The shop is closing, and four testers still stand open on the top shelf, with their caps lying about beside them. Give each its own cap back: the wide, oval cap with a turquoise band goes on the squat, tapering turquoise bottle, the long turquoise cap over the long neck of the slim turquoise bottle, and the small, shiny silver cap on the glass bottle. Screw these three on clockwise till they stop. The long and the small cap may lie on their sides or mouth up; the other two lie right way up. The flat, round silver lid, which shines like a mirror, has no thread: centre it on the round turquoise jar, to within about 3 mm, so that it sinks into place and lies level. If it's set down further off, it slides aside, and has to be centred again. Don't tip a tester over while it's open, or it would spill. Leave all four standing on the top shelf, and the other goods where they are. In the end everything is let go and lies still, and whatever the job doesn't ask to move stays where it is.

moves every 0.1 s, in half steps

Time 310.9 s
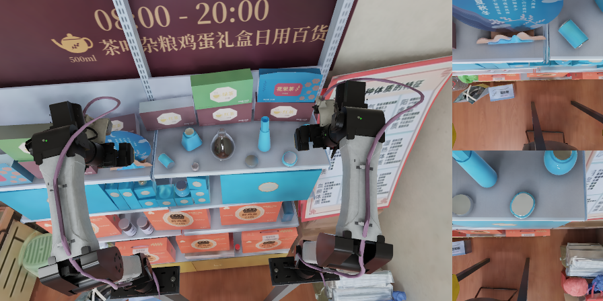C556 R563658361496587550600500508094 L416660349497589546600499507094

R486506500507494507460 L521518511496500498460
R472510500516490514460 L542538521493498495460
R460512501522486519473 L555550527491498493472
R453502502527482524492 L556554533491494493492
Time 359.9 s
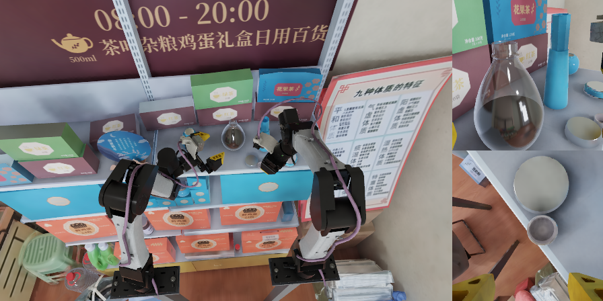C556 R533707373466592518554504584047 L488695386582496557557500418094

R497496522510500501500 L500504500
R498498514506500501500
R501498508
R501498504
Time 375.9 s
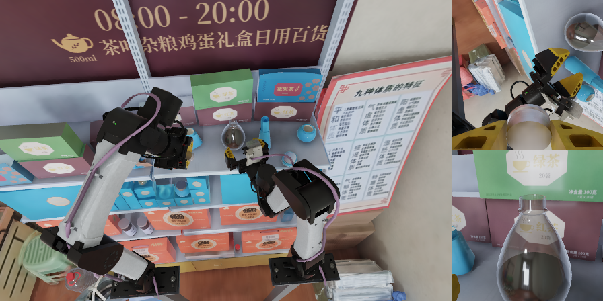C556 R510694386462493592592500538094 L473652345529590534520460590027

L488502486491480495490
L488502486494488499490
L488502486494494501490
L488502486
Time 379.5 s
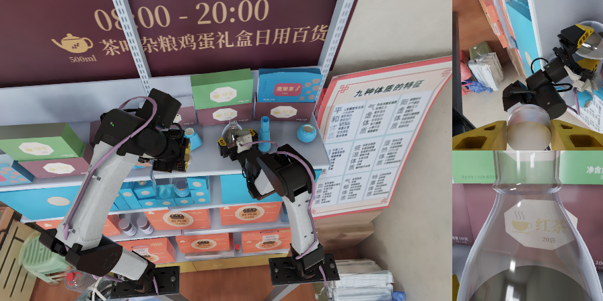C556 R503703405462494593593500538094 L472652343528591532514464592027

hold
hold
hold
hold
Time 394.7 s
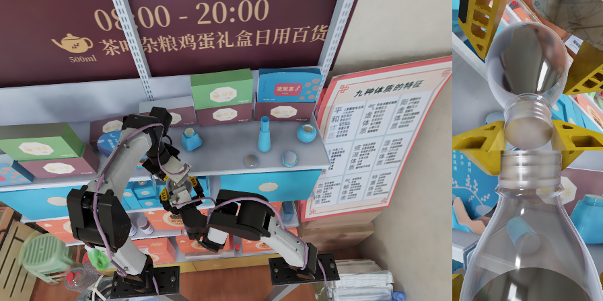C556 R454708355459496591591488541086 L450692355509600503439508421027

R502494502 L504500497
R502494500 L504500497
R500496500 L504502497
R502496500 L504502497
R502496502 L504502497
R502496500 L504502497
R500496500 L504502497
R500496500 L504502497
R502496502 L502502496
R502496502 L502502496
R500496500 L502502496
R500496500 L502502496
R500496500 L502496496498500500514
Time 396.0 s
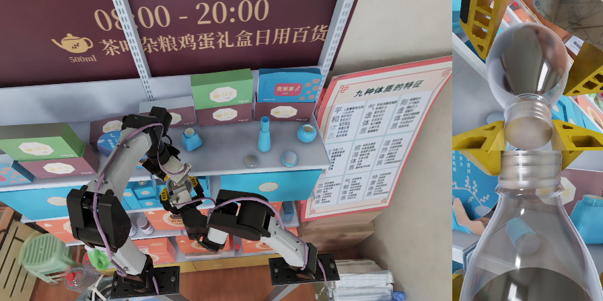C556 R454708355459496591591488540086 L451692355510599503439508421030

R500496500 L500492498500500500513
L496462498500500502508
R506506499 L477434519511498509500
R508510499 L470430530516498514500
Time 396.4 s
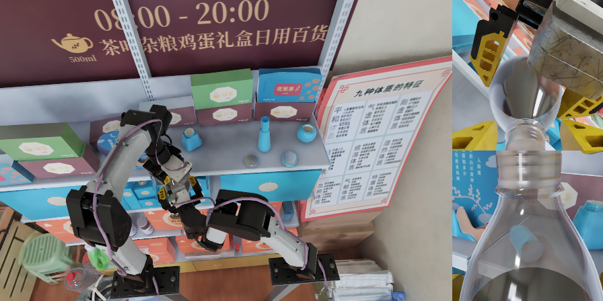C556 R452706355459494591591490541086 L454688351517598495439506421040

R508510499 L443452523514482516500
R508510499 L418476514508466517500
R508510499 L402484512508452519500
R506508499 L396478509511448522500
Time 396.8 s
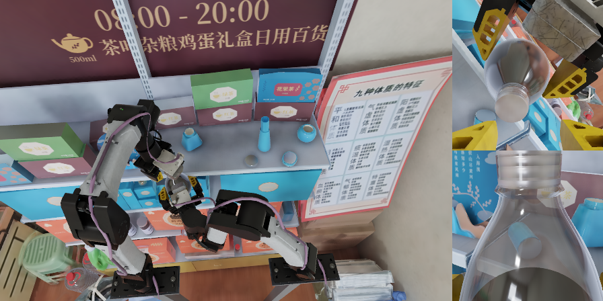C556 R453707355458495591591490541086 L449682351518598496450506414040

R525488511 L415474505519454525500
R548470522 L428472499524460529500
R562454532500502502490 L436474500526464534500
R565448545499502506490 L438474510532464536500
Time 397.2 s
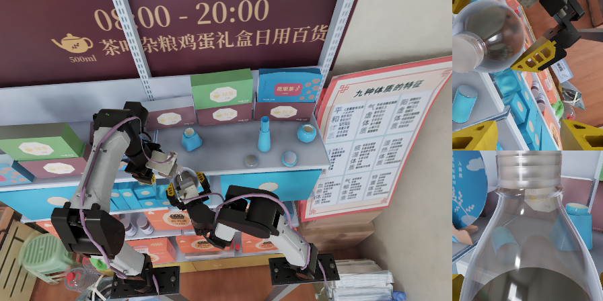C556 R461702358460494592591490539086 L443679347516599502470506405040

R559458546 L443476523538466537500
R551476543496496501490 L448476530544468538500
R546494550494496497490 L453472538550470537540
R541508558493494495490 L456468545554468535540
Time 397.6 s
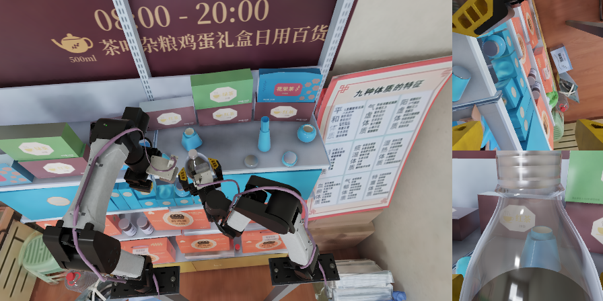C556 R472693367463490592593495537086 L442678343508599511481512402069

R539518559493494493490 L457464549556468533523
R536524563491492493490 L459462551556468531500
R534526565491492493490 L461460552559468530500
R530526562491490495490 L463458554561468528500
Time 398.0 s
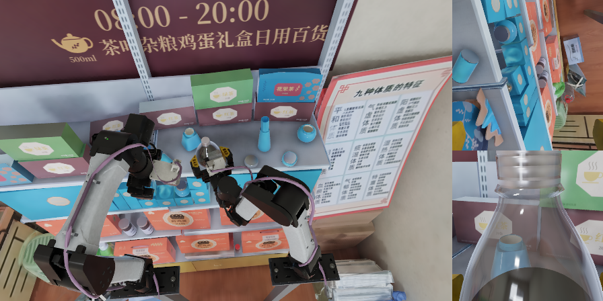C556 R482692378465489593594496535086 L443677342501597523489523403082

R532526565489492495490 L465454554563466524500
R532528565489492495490 L467450556566464520500
R530528566489492495490 L468446558566464517500
R532528569487492494490 L470444559567464515500
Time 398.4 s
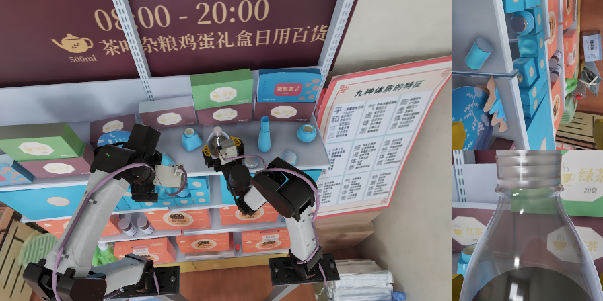C556 R491691388465487593594498535086 L444676341496593537497537407082

R531532571486490496490 L472440559567464511500
R532538569485490494490 L472438559567464509500
R533552571481492494490 L475434557570462505500
R533566571479492493490 L477430558574460501500
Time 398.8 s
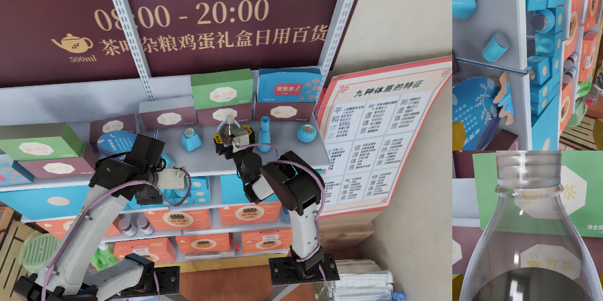C556 R501687398466483592594499535086 L445675341494586550505550414082

R522576561475492491490 L475430555568462501500
R507588541475492491490 L475424555573458495500
R491592525475492491490 L477420556576456490500
R484594518477492493490 L482418550581454482500
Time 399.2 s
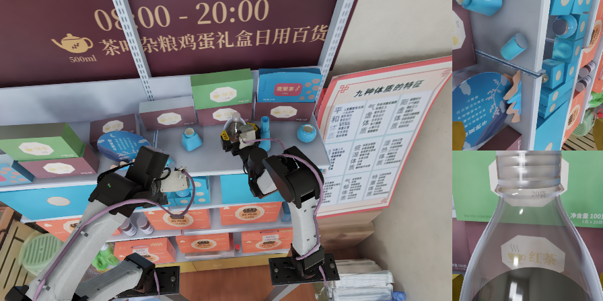C556 R505693404465487593593499536086 L447674341493578563515563424082

R484590514481494494490 L482410550584452476500
R488566513486496496490 L482406548584452472500
R489540511492498499490 L482402548583450468500
R491516511 L480402544579450464500
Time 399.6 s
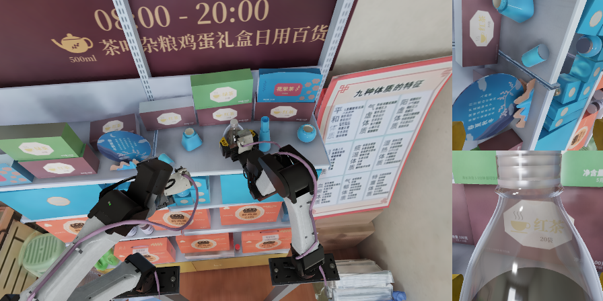C556 R504702404462495593593499538086 L449673341494566575528573438082

R493506511 L481398542580450458500
R495506511 L479398538578452454500
R495508509 L480396534577452451500
R495510507 L478396529573452447500
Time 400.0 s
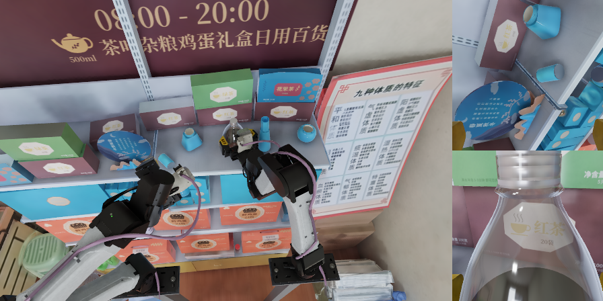C556 R503702405463494593593499538086 L452670343497550587547577458082

R498508504 L476396527572452445500
R498504502 L475396523570452440500
R500504500 L473396521568452438500
R500504500 L472396517567454434500
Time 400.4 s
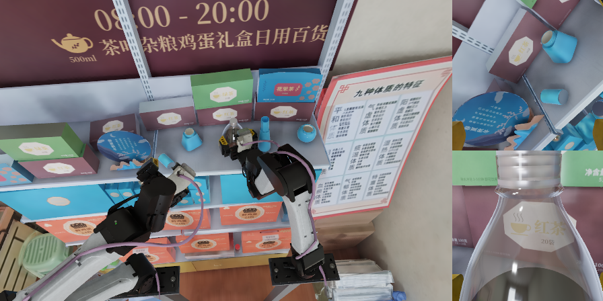C556 R503703405463494592593500538086 L455667344498537593563573472082

R500504500 L468398514563454431500
L466398510561454429500
R500504500 L465398506560456427500
L463402503556456424500
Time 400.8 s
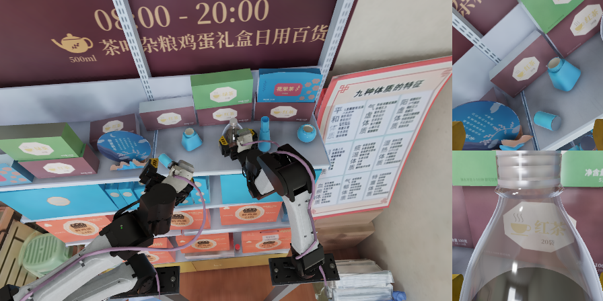C556 R503703405463493592593500538086 L458664345499524597579559486082

L460406501552458424500
L454412500545460435500
R500504500 L454416498543460435500
L454420496541460433500
